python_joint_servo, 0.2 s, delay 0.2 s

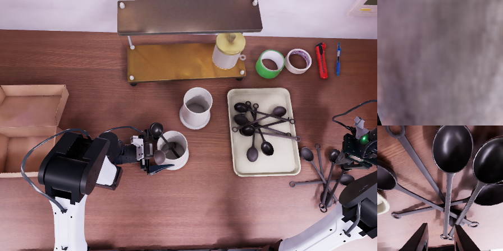R joints -41 131 112 -88 4 -16, 273 -501 88, -28 14 -95, -41 -91 -2, 25. L joints -13 138 38 89 73 11, 314 17 51, 8 -100 -4, -100 -8 0, 84. Camera 150 2 864, 29 -5 -96, -1 -100 5
right.servo_j([-0.724, 2.287, 1.950, -1.543, 0.077, -0.286])
right.gripper.move(0.025)
left.servo_j([-0.227, 2.404, 0.665, 1.549, 1.272, 0.183])
left.gripper.move(0.084)

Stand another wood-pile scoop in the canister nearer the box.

right.servo_j([-0.734, 2.293, 1.966, -1.548, 0.091, -0.275])
right.gripper.move(0.024)
left.gripper.move(0.070)
